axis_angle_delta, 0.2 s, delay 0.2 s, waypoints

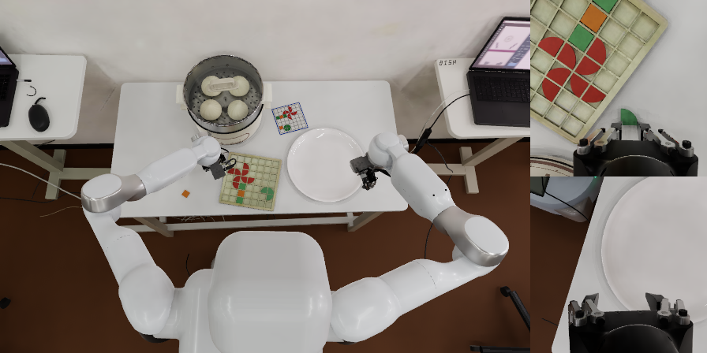R 448 -368 130, 0 0 -100, 94 35 0, 70. L 520 179 12, 14 7 -99, -46 89 0, 24. Camera 49 -21 1396, 30 0 -95, 2 -100 1

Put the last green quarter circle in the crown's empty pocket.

right position: 0.0 0.0 0.0; rotation: 0.12 0.39 -0.91 0.1
left position: -0.2 -0.2 0.1; rotation: -0.55 0.38 -0.74 0.4; gripper: 2.0
